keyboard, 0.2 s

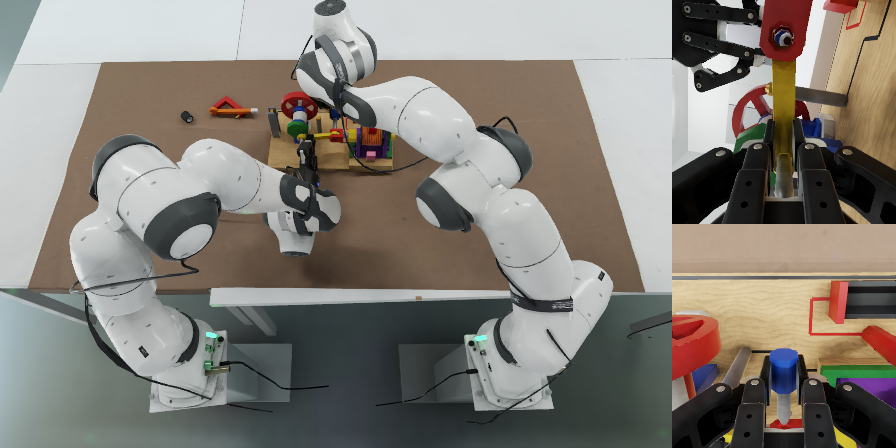R -22 953 792, 0 100 0, 100 0 -4, 22. L -92 968 709, 8 -1 100, 17 99 -1, 16. Camera 1049, -2 91 42, 100 2 0

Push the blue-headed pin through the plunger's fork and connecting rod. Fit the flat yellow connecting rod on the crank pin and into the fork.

R> s3 x22 L> x15
